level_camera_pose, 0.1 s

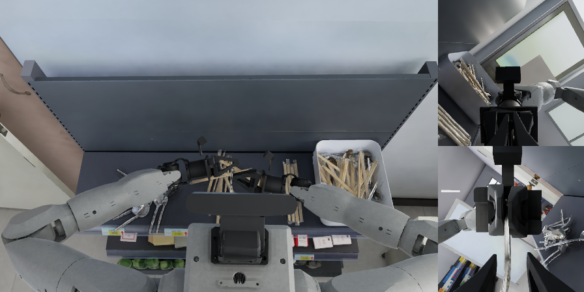R 32 1101 461, -98 -10 17, 1 82 57, 29. L 28 1068 500, 98 -11 14, -1 -82 -57, 5. Camera 1330, -2 89 46, 100 2 0
R508775365402490517501582557029 L507767375598489514499418443005

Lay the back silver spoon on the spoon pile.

R511776365402490516501583556030 L504768375598489515500418442000
